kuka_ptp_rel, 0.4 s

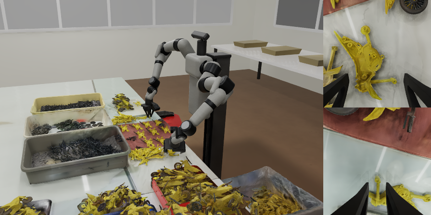R joints -55 73 -95 -120 -16 28 -42, 261 -244 18, -1 -1 -100, 96 29 -1, 22. L joints 48 117 27 -105 28 -36 -57, 295 327 19, -17 -51 -84, -95 33 0, 71. Camera 854 1709 825, -31 -89 -34, -94 33 0

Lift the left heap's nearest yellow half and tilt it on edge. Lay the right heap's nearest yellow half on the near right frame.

R: PTP_REL {A1 1.29, A2 -0.76, A3 0.51, A4 0.79, A5 0.84, A6 0.93, A7 0.86}
R: GRIP(20.0)
L: PTP_REL {A1 2.63, A2 3.26, A3 0.65, A4 1.69, A5 1.12, A6 -1.20, A7 2.59}
L: GRIP(68.8)
